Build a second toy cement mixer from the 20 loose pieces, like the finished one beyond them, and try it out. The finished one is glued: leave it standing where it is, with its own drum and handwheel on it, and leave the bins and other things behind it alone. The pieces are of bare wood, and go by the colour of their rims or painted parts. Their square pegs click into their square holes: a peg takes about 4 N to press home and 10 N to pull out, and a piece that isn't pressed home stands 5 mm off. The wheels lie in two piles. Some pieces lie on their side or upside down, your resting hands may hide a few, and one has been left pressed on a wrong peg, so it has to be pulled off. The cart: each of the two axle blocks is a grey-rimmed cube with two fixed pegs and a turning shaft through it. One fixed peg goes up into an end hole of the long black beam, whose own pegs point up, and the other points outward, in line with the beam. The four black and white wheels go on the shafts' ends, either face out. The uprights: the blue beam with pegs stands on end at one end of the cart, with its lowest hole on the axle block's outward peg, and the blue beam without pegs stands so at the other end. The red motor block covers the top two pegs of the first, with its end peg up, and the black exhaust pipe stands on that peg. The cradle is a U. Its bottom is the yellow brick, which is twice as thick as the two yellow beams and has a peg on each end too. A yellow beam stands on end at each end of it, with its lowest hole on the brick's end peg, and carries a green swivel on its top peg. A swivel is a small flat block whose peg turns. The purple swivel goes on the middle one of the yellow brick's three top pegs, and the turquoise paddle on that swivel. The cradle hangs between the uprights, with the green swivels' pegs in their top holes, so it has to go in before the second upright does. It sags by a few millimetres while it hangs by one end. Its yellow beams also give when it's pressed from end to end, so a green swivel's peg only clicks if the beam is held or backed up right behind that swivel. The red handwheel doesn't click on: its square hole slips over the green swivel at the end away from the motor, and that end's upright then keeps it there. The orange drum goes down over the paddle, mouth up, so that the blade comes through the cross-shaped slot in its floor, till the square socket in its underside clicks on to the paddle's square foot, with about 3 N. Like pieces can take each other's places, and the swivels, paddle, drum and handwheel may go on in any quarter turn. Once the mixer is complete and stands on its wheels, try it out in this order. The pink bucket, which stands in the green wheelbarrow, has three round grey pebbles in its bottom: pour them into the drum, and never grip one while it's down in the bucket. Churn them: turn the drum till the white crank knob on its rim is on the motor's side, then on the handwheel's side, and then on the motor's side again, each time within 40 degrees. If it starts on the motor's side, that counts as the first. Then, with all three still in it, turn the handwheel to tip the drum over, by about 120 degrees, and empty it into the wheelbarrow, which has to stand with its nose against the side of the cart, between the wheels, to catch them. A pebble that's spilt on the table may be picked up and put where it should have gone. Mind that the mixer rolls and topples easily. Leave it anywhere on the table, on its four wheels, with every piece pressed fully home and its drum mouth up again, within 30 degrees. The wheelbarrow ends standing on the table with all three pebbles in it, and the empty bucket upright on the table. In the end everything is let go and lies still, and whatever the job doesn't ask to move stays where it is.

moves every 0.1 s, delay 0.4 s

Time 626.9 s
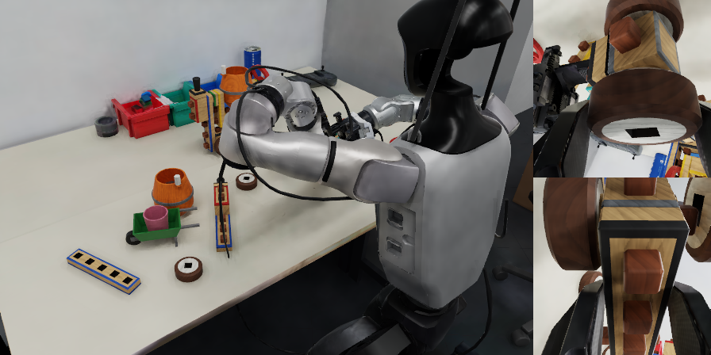C535 R526624456415530456470405493031e608608464 L525617450524582553407535487051e493577386

L499498502
L499498502
L499498502
L498498502
L499498502
L499498502
L499498502
L499498502
L499498502
L499498501
L499499501
L499499501
L499498501
hold
L497498502500499500490
L496496504
L496497503
L498497502
L500500501
L501502501
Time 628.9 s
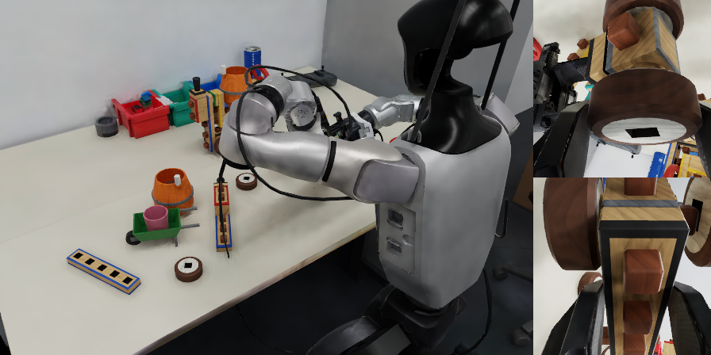C535 R526623456415529456471405493031e608608464 L524616450523582553407535486051e493577386

L501502502
L500503502
L499501501
L498500500
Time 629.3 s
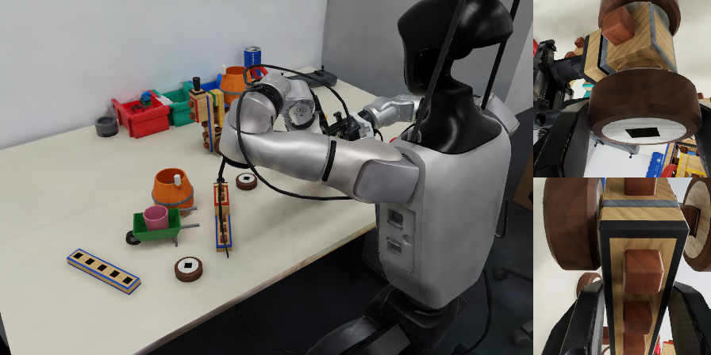C535 R526623456415529456471405493031e608608464 L524616451523582553408535486051e493577387

L499499500
L500498499
L500498500
L500498501
